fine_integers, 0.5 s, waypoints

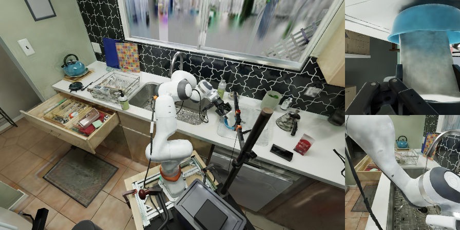R 137 -570 336, -89 -21 -40, 23 -97 0, 64. Camera -439 200 1169, 65 -32 -69, -44 -90 1
13685,-57042,33647,25132,2909,-16452,6400

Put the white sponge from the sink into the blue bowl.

13537,-57630,33031,25237,2669,-16482,8800
